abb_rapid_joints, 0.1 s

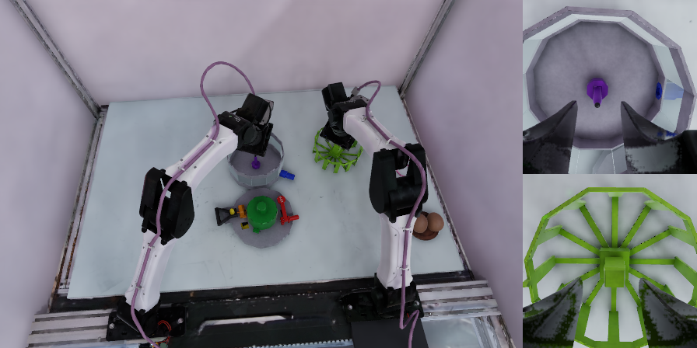R joints 10 126 103 -45 22 44, 492 -272 69, 40 -32 -86, -64 -77 -1, 49. L joints -35 137 124 -46 -5 -9, 468 -6 92, 48 -23 -85, -41 -91 2, 38. Camera -91 5 923, 49 -2 -87, -7 -100 -1
T_ROB_R: MoveAbsJ [9.6,125.6,102.8,-45.4,21.8,44.4], vmax, fine, tool0;
T_ROB_R: g_MoveTo 49.4;
T_ROB_L: MoveAbsJ [-34.8,136.9,124.0,-46.3,-5.0,-9.1], vmax, fine, tool0;
T_ROB_L: g_MoveTo 38.5;

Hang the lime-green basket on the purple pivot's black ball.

T_ROB_R: MoveAbsJ [9.1,128.1,101.2,-42.1,21.4,43.8], vmax, fine, tool0;
T_ROB_R: g_MoveTo 50.5;
T_ROB_L: MoveAbsJ [-34.0,132.3,122.3,-48.4,-4.0,-7.1], vmax, fine, tool0;
T_ROB_L: g_MoveTo 57.4;
